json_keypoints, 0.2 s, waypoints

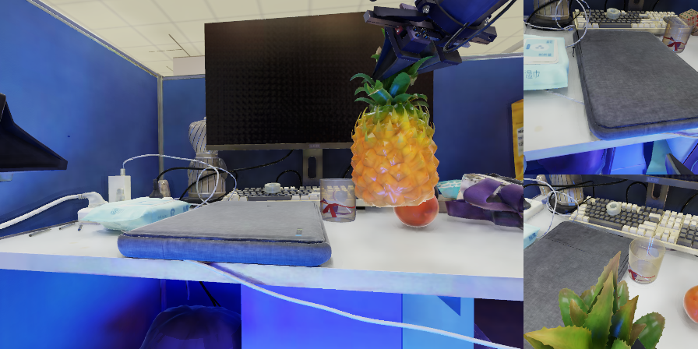R 330 -181 234, 88 31 -37, 33 -94 -1, 19. L 238 212 118, 88 -40 -25, -38 -91 13, 88. Camera -34 -21 115, 100 0 -2, 0 -100 -1
{"right": {"points": [225.2, -218.1, 278.5, 323.7, -162.4, 234.2, 336.7, -199.1, 234.0]}, "left": {"points": [132.8, 260.8, 147.3, 217.8, 162.9, 124.8, 259.1, 261.5, 110.6]}}

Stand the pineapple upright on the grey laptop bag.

{"right": {"points": [249.4, -166.1, 277.4, 349.0, -113.3, 235.1, 356.7, -131.7, 235.0]}}
